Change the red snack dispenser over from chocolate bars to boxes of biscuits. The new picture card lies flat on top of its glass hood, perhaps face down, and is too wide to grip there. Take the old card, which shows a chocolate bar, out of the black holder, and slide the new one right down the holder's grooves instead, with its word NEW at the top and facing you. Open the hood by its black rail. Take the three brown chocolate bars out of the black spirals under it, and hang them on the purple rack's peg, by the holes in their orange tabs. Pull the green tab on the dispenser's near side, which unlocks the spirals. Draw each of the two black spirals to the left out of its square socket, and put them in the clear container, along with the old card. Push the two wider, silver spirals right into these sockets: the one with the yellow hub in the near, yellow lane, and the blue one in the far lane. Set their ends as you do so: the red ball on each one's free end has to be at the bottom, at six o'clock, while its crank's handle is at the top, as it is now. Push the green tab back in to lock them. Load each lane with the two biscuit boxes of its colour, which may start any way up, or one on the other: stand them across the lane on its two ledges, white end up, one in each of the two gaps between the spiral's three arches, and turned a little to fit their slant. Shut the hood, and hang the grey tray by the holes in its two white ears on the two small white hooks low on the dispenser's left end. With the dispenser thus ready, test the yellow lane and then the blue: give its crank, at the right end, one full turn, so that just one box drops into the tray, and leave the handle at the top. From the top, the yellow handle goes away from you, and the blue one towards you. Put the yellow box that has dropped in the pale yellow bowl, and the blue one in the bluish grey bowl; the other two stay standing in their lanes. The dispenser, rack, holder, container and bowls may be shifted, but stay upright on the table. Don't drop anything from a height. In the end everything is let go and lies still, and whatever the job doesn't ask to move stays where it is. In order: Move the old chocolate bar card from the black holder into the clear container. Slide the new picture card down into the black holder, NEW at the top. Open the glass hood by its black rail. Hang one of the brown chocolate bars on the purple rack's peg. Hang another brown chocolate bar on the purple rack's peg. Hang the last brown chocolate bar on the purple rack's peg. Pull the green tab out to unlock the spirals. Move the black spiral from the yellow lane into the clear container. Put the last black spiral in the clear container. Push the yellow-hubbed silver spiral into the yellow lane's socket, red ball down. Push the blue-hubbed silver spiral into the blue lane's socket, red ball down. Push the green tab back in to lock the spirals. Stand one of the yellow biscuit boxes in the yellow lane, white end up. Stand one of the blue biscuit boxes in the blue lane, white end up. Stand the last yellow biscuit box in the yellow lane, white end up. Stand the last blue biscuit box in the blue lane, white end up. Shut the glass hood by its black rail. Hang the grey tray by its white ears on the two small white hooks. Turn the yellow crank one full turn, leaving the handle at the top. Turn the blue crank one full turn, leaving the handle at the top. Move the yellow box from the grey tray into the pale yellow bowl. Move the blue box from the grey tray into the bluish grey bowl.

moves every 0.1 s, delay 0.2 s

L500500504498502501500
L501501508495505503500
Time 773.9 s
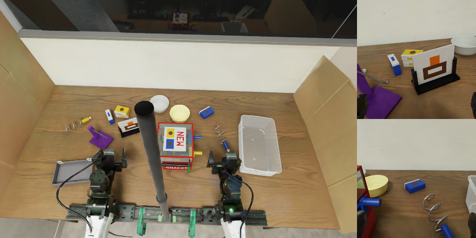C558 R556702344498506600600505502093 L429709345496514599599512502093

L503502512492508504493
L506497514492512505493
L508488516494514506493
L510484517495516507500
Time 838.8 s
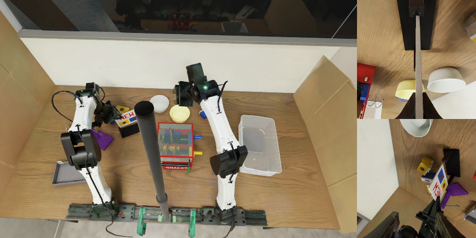C558 R498672390445573541502551414034 L432712390546586521459499591004

L498503499
L497503499
L495503498
L495503498
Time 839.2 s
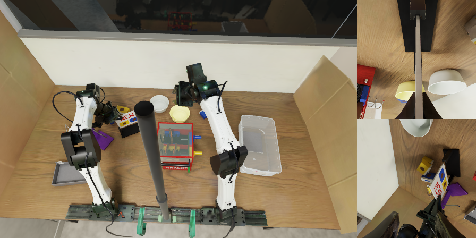C558 R498672390445573541502551414034 L432713390546586521459500591004

L496502498
L496502498
L496501499
L496501499
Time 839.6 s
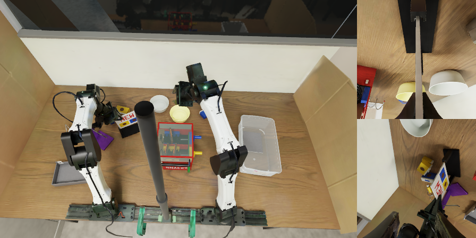C558 R498672390445573541502551414034 L432713389546586520460500592004

L496500499
L496501499
L497500499
hold
hold
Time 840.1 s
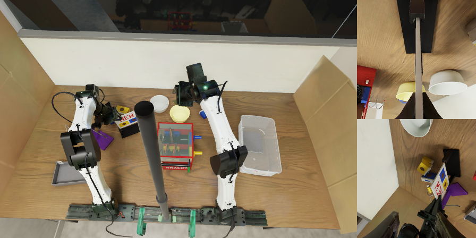C558 R498672390445573541502551414034 L431713389547586521460499592004

hold
hold
hold
L500503500
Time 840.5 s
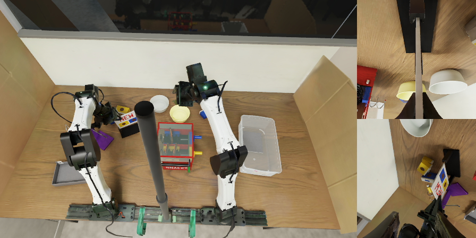C558 R498672390445573541502551414034 L431713389547586521461499592004

L499505500
L499506500
L499507500
L499507501
L498507501500499501497
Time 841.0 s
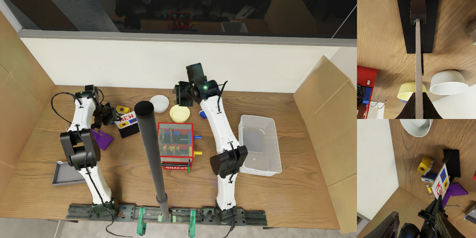C558 R498672390445573541502551414034 L431714389547586520461500592004

L498507501
L498507501
L498505501
L498504501
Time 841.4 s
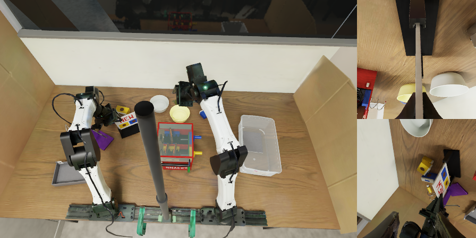C558 R498672390445573541502551414034 L430716389548586521461500592004

L498503501
L498502501
L499502501
L498502501
L498502501
hold
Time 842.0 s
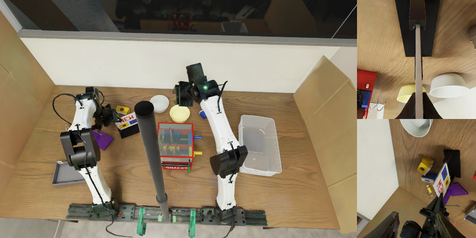C558 R498672390445573541502551414034 L430716389548586521461500592004

hold
hold
hold
hold
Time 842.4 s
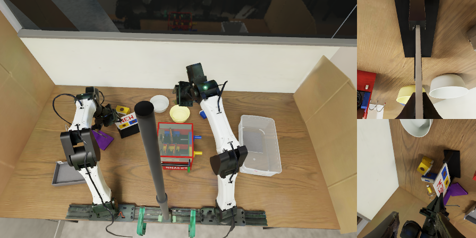C558 R498672390445573541502551414034 L430717389547586521461499592004

hold
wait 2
L502503501499499501497
L503505501498499503497
L504508501497500504497
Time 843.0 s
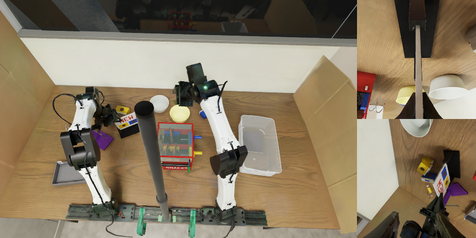C558 R498672390445573541502551414034 L430717389546586521460499592004

L504509501497501505497
L506512502497501505497
L506514503497501505497
L505517502497501503497
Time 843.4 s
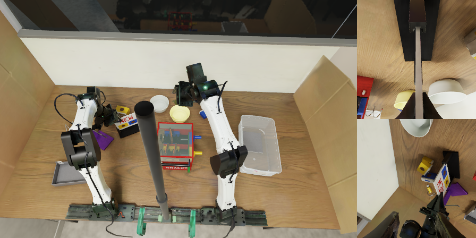C558 R498672390445573541502551414034 L430718389542589520459498591004

L504519501497501501497
L504519500497501500497
L504516499497501499497
L505515499497501499497
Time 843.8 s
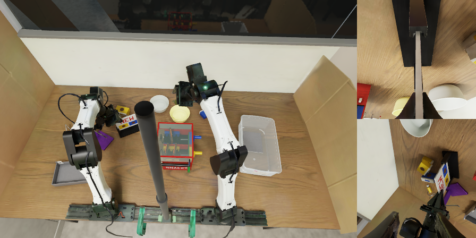C558 R498672390445573541502551414034 L430721390539590520459497591004

L505516499497501499497
L505517499497501499497
L505516499497501499497
L505513499497501499497
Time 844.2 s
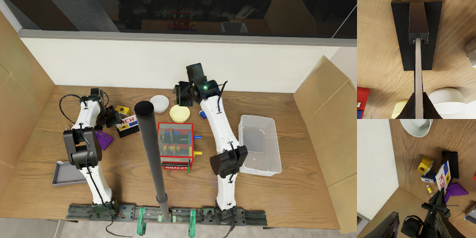C558 R498672390445573541502551414034 L430724390538590520459497591004

L505511499497501499497
L505509499497501499497
L506509499497501499497
L505509499497501499497
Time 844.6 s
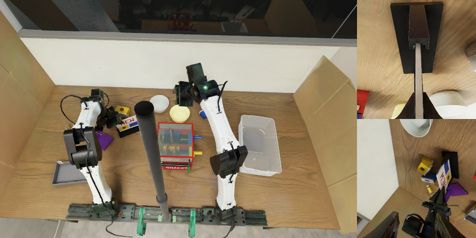C558 R498672390445573541502551414034 L429725390538590520459497591004

L505507499
L504504499
L504501500
L503500500
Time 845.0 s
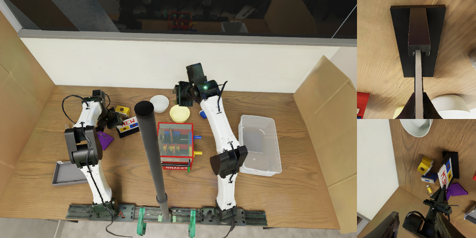C558 R498672390445573541502551414034 L430727390538591518459499591004

L503500500
L503500500
L503500500
L503500500
L502500500
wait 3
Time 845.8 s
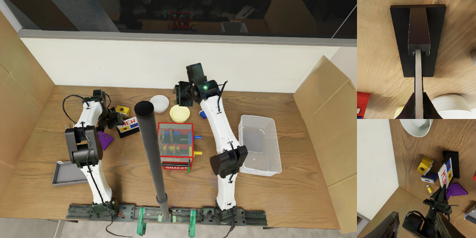C558 R498672390445573541502551414034 L431727390538591518460499592004

R501502496502497498500 L500500501500500499540
R501503492503493495500 L500500501500500499540
R503504483508485490500 L496491499501500500525
R504501475513477486500 L490479498
R506502464518467481500 L485467498503500501500
